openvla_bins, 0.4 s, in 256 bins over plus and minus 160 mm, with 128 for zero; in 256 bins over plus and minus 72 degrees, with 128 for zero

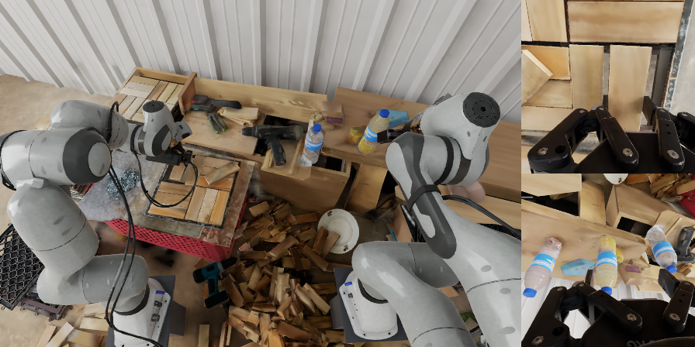R 400 -100 875, 0 5 100, -100 3 0, 87. L -338 -43 1249, 2 52 86, -98 -17 12, 48. Camera 1104, -2 -52 -86

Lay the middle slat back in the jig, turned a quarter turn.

128 128 128 128 128 128 255 128 128 128 128 128 128 23
